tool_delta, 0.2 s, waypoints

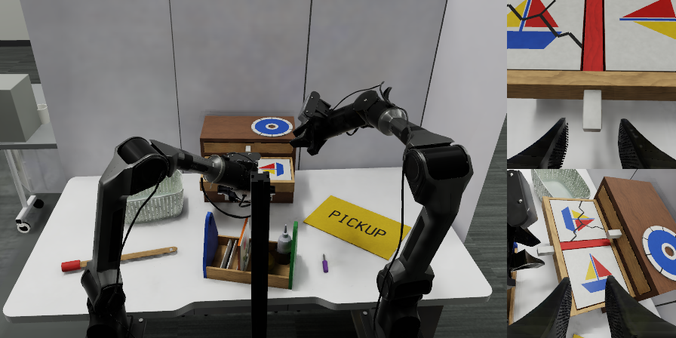R 108 549 1009, -69 57 45, 29 -35 89, 26. L -16 714 998, 1 71 70, 100 0 -2, 39. Camera 870, 0 54 84, 100 0 0

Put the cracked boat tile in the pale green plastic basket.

R500500500500500500499 L502501485500501500501
